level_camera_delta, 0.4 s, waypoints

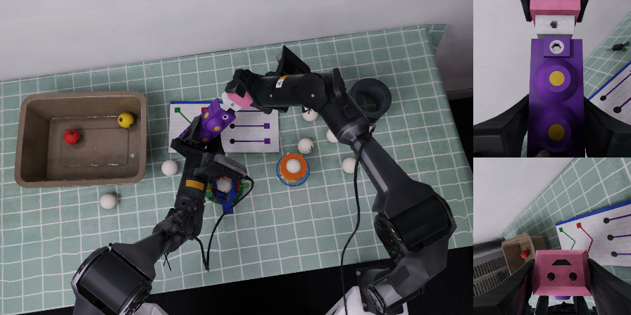R 7 793 325, -62 74 26, 70 67 -24, 49. L -69 857 270, 18 16 97, 70 67 -24, 49. Camera 1002, 0 97 23, 100 0 0

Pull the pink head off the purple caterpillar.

R507512522515486492489 L503498499498503499489
